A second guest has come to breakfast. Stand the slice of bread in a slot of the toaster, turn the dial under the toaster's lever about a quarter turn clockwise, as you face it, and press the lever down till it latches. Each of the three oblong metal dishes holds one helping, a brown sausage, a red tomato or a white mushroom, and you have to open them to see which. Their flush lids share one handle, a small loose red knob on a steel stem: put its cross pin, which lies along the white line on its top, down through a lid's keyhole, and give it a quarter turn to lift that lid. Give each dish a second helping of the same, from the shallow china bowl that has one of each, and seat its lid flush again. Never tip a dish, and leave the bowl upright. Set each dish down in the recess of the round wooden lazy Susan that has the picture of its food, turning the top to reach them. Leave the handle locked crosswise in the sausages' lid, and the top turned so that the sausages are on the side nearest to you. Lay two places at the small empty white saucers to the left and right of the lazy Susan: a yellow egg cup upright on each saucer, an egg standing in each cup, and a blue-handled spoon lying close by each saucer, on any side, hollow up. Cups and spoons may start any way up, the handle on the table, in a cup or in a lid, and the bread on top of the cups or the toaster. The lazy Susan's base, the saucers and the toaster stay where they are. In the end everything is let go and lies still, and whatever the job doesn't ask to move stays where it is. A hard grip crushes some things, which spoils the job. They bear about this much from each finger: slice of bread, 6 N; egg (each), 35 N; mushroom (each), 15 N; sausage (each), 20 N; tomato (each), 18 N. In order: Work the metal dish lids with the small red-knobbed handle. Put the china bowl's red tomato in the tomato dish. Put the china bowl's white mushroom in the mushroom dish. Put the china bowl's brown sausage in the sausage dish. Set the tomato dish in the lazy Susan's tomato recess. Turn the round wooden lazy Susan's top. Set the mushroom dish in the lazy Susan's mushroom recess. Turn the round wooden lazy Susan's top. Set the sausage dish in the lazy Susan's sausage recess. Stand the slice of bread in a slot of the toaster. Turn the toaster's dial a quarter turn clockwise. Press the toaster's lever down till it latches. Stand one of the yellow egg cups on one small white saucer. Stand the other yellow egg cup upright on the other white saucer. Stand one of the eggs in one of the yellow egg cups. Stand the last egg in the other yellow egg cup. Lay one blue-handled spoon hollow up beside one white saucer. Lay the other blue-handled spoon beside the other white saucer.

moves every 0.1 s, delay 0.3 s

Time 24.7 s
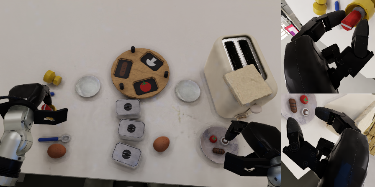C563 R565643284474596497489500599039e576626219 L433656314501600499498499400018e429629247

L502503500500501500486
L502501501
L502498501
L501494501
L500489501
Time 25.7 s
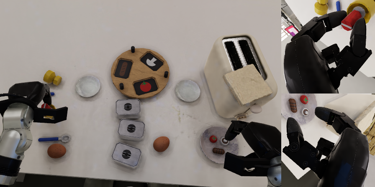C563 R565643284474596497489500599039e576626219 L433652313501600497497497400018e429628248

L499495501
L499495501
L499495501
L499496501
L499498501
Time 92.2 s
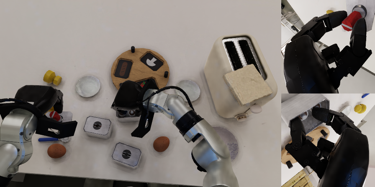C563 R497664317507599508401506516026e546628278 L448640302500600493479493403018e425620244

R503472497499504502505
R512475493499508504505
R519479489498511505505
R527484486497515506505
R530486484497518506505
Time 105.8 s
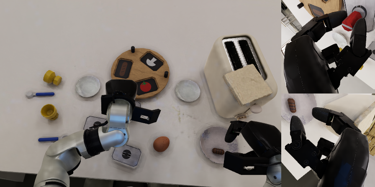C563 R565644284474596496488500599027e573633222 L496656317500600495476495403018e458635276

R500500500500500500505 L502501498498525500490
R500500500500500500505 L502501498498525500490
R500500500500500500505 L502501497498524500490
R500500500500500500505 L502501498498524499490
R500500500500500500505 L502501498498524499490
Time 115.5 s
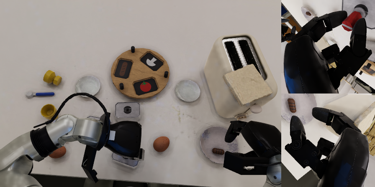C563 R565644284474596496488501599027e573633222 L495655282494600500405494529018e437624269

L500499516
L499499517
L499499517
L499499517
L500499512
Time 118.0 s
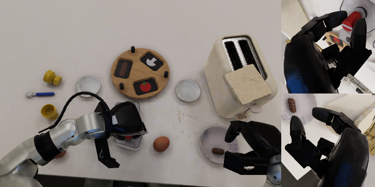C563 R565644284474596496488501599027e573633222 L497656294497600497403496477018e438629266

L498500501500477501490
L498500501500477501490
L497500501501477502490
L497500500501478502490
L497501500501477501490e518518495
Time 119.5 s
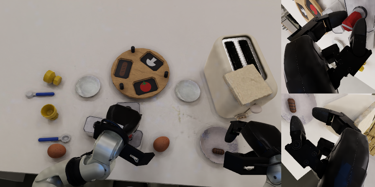C563 R565644284474596496488501599027e573633222 L497656295499600495448495415018e452644262

hold
hold
hold
hold
L500499500
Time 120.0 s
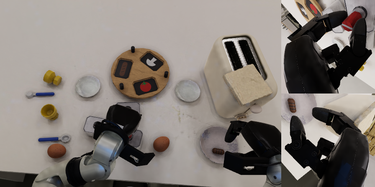C563 R565644284474596496488501599027e573633222 L497656295499600495449495414018e452644262

L501497501
L501496502
L501496503
L501495503
L501494504
L502493504
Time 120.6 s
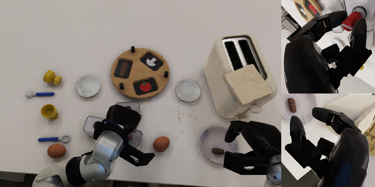C563 R565644284474596496488501599027e573633222 L497655294497600493449493415018e452644262

L502492504
L502491504503500498490
L502490504503500498490
L503488504503500498490
L503487505504500498490
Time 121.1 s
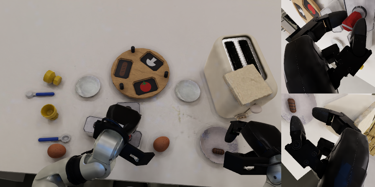C563 R565644284474596496488501599027e573633222 L496655294496600492449491415018e452643263

L494481502504500498490
L486477500504501498490
L475477499504502498490
L468481498503503498490
L475486498503502497490
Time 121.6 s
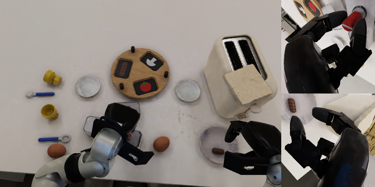C563 R565644284474596496488501599027e573633222 L494651294496600492449491414018e450642263

L476488499503503496490
L472489500504503496490
L465490500503503498490e471482463
L467487501504504496490e478483461
L466486502506504497490
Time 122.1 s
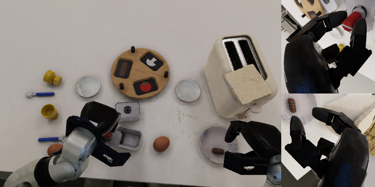C563 R565644284474596496488501599027e573633222 L478648292495599491448489415018e437635256

L466486504506503498490
L478487506506502498490
L481488507506502497490
L482490505505501498490
L480491504504501499490
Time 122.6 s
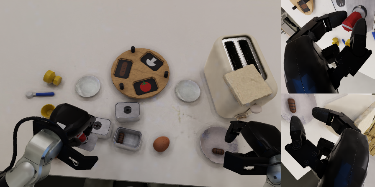C563 R565644284474596496488501599027e573633222 L465647290496599490445489417018e428627241

L484490505505500499490
L486491505504500499490
L489492504504500499490
L490493504504500499490
L490493504503500498490
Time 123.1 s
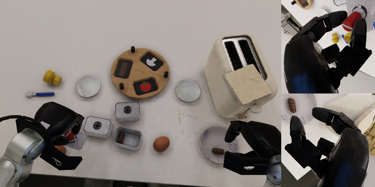C563 R565644284474596496488501599027e573633222 L457645290496600492443491419018e426624235

L490493504503500498490
L491493504503500498490
L494494504504499499490
L497493505504499499490
L498494505504499499490
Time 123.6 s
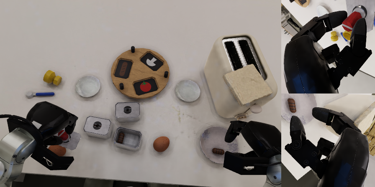C563 R565644284474596496488501599027e573633222 L454645290496600492442491419018e426623233

L498494505503499499490
L498494505504499499490
L498494505503499499490
L499495503503499499490
L500497502
L500498501
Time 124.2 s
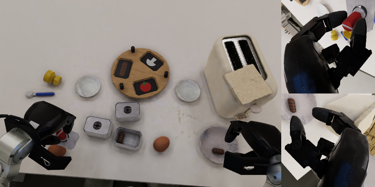C563 R565644284474596496488501599027e573633222 L452644291497600494442493419018e426623233

hold
hold
hold
hold
R501511503495503498500
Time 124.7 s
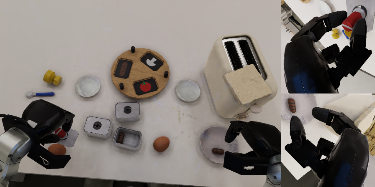C563 R565644284474596496488501599027e573633223 L452643291497600495443494418018e426623233

R502522506491506496500
R503528507488509495496
R503527506489508495500
R503522505491507496500
R503514502494504497500
R503512502495504497500
R503510502495503497500
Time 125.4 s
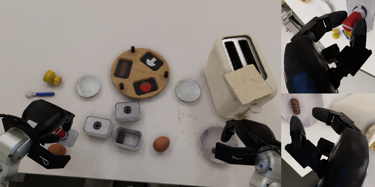C563 R565652287477596486496513599027e574633226 L452643291497600495443494418018e426623233

R503510503495503497500
R502509502496503497500
R502509502496503497500
R502509502496503497500
R503509502497503498500
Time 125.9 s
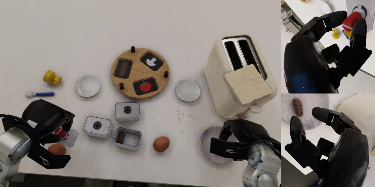C563 R566657288479596480501521598027e574634229 L452643291497600495443494418018e426623233

R503505501498502498500
R502502501
hold
hold
hold
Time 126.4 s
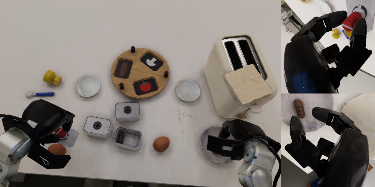C563 R566660288480595476505526596027e574634231 L452643291497600495443494418018e426623233

R502499501
hold
hold
hold
hold
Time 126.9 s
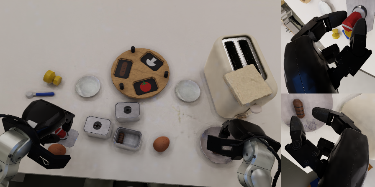C563 R566660288480595476505526596027e574634231 L452643291497600495443494418018e426623233

R499507499
R497515498
R496518497
R496518496
R497515496
R497514496
R497509497500500501495
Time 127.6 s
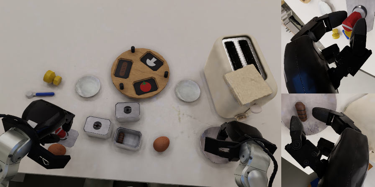C563 R566665288481595476506525597027e573636230 L452643291497600495443494418018e426623233

R498505498500500501495
R498504498499500501489
R498504497499500501489
R498503497499500501489
R498502497499500501491
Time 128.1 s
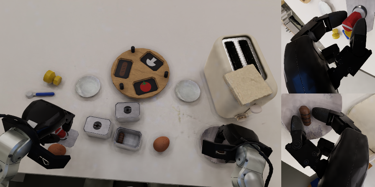C563 R565668288481596477506524597024e572637229 L452643291497600495443494418018e426623233

R498502498499500500493
R498501498499500500494
R498501498499500500495
R499501498499499501505
R499499500
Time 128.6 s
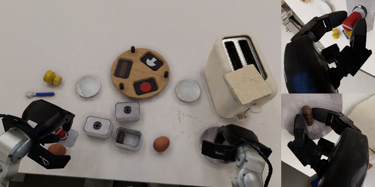C563 R565668287481596477507524597016e571637229 L452643291497600495443494418018e426623233

R499497501
R501492502
R501488503
R501478502
R502470502503501499500
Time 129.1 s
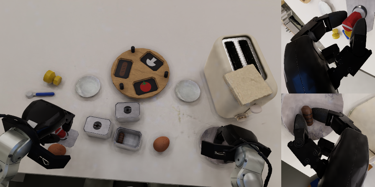C563 R565668286480595474505527596016e572636229 L452643291497600495443494418018e426623233

R502476503503501499500
R501486504503501500500
R501493504
R502494504503500499500
R502495504503500499500
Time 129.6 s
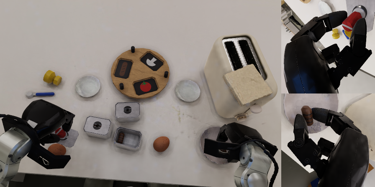C563 R564661286480594473505528596016e573635230 L452643291497600495443494418018e426623233

R502495504
R501496504
R501497503
R501499502
hold
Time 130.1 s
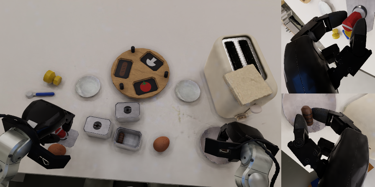C563 R565660286480595475506526596016e574635230 L452643291497600495443494418018e426623233

hold
hold
R490498501500492499500
R480496502501485499500
R471495501501479499500
R469496500500477499500
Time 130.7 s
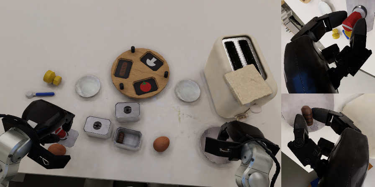C563 R565660287481595476505525597016e574635230 L452643291497600495443494418018e426623233

R469496500500477499500
R470496500500477499500
R469497500499477499500
R469497500499477499500
R469497499499477499500
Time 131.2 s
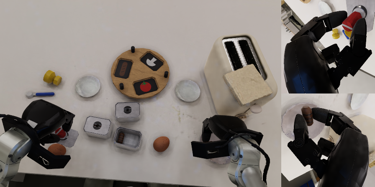C563 R552657290491596475474522594016e574634236 L452643291497600495443494418018e426623233

R469498498499477499500
R469498499499477499500
R470498499499477499500
R471500499499478499500
R471502499499478499500
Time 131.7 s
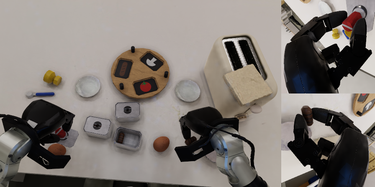C563 R541654292501597476447521582016e574634244 L452643291497600495443494418018e426623233

R470504499499478499500
R470506500499477499500
R470507500499477499500
R470508500499477498500
R470507500499477498500
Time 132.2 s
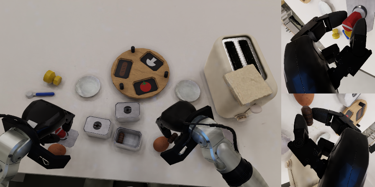C563 R527653293510597480423521560016e569635255 L452643291497600495443494418018e426623233

R471507500499477498500
R471507500500477499500
R471507500500477499500
R470507500500477499500
R470506500499477498500
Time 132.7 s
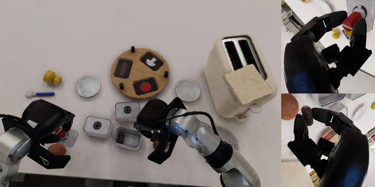C563 R513655295520597487407523528016e561634266 L452643291497600495443494418018e426623233

R472506500499478498500
R475505500499481499500
R481505499499485499500
R489508498499491500500
R496509498499496500500
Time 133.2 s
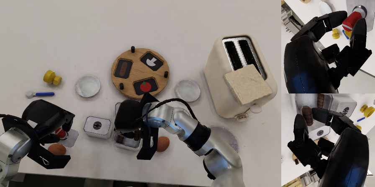C563 R501657297525597496403524497016e553631274 L452643291497600495443494418018e426623233

R498509498
R498508499
R497508499
R497506499
R497506499
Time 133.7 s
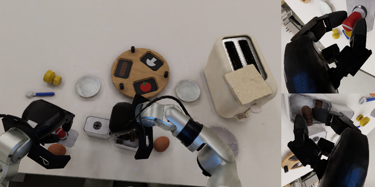C563 R499661296526597497404525491016e550631275 L452643291497600495443494418018e426623233

R496506499
R497505499
R497502499
R497500498
R497499499
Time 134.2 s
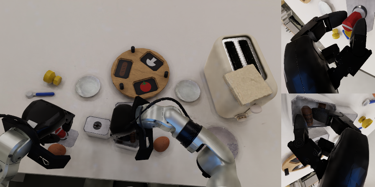C563 R499664297526597497404526491016e549631275 L452643291497600495443494418018e426623233

R497499498
R497499499
R498499499
hold
hold
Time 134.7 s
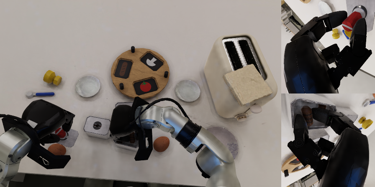C563 R499665296526597497404525490016e549631275 L452643291497600495443494418018e426623233

hold
R500499500500500500515
R500499500500500500515
R500499500500500500508
R500499501501500500507
R499500500501500500506
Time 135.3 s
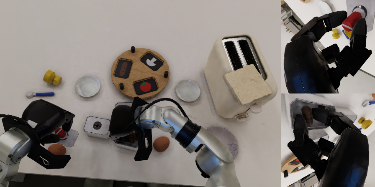C563 R498664296526597497404525490017e549631275 L452643291497600495443494418018e426623233

R500500500500500500506
R498492501500500500506
R495484501500500500505
R496477500500501501505
R498475500500503502505
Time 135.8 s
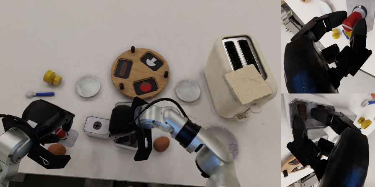C563 R498664296526596497404526490019e549631275 L452643291497600495443494418018e426623233

R506477498499507503505
R514480498499512503505
R522486496499517505505
R527490496500519506505
R530492496500521506505
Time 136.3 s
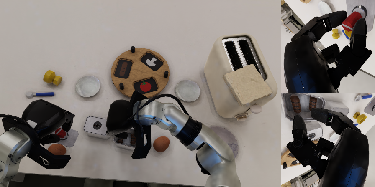C563 R499654296524597495403524496019e551630274 L452643291497600495443494418018e426623233

R530491497501521506505
R530492497501521506505
R531492497501521506505
R531492497501522505505
R531492498502522505505
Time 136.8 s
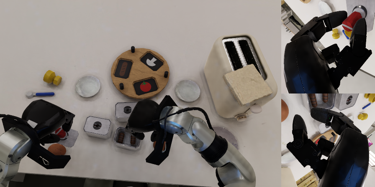C563 R513652293514598488405517526019e563633264 L452643291497600495443494418018e426623233

R531493498502522506505
R532493498501522506505
R532493497501522505505
R533493497501522505505
R534493498501522505505
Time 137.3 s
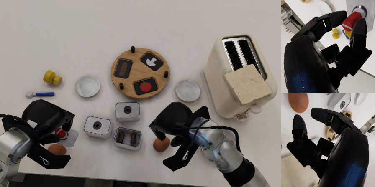C563 R526650291504599485416511553019e571634252 L452643291497600495443494418018e426623233

R534493498501522505505
R534493498501522504505
R534493497501522504505
R535493497501522504505
R536493497501522504505
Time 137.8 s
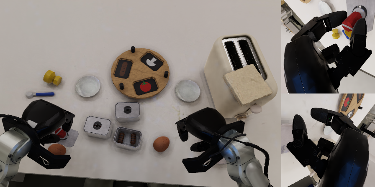C563 R542647288489598486440505580019e576632237 L452643291497600495443494418018e426623233

R533494497501521504505
R530496498500519503505
R526498498499516502505
R518500498499510501505
R515501497498508501505
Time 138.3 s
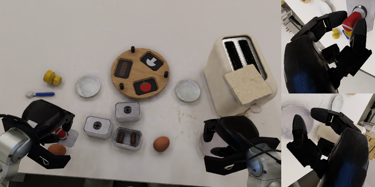C563 R555644286479597493467500594019e575632227 L452643291497600495443494418018e426623233

R514502497498508501505
R514502496498508500505
R513502496498508500505
R513502496497507500505
R512502496497507500505
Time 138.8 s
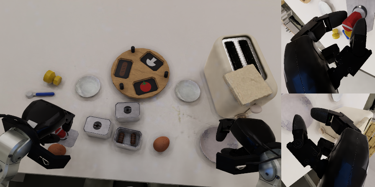C563 R560643286476597496478498597019e574632224 L452643291497600495443494418018e426623233

R512503496497507501505e497502496
R510503497498506500505e497503497
R508503497498504499505
R506503498498502498505
R505503498498501498505
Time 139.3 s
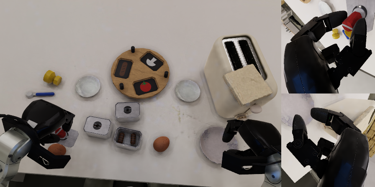C563 R564643285473596497486499599019e574632223 L452643291497600495443494418018e426623233

R504504498498501498505
R504504498498501499505
R503503498498501499505
R502502499499501499505
R501501499500501499505
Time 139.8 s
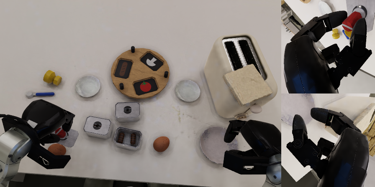C563 R565643285473596497488499599019e573633223 L452643291497600495443494418018e426623233

R501501499500500500505
R500500500500500500505
R499499500500500500505
R500499500500500500505
R499499500500499500505
